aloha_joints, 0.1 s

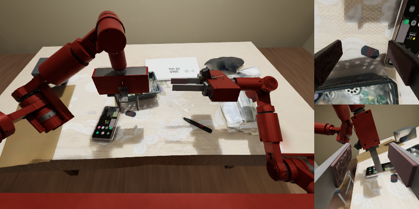R joints 139 -87 -91 -67 94 90 -44, 477 -56 221, 0 100 0, 94 0 -34, 48. L joints -155 -103 148 -77 -54 118 102, 473 112 106, -1 0 -100, -6 100 0, 59. Torso joints 579. Base. Head 0 50. Camera 112 2 549, 65 0 -76, 0 -100 0
[-2.706, -1.806, 2.575, -1.352, -0.945, 2.056, 1.784, 0.63, 2.421, -1.511, -1.596, -1.171, 1.637, 1.569, -0.776, 0.51, 0.579, 0.000, 0.000, 0.000, 0.000, 0.872]

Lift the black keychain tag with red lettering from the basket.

[-2.706, -1.806, 2.575, -1.352, -0.945, 2.056, 1.784, 0.62, 2.421, -1.511, -1.597, -1.171, 1.637, 1.569, -0.776, 0.50, 0.579, 0.010, 0.001, 0.000, 0.000, 0.871]
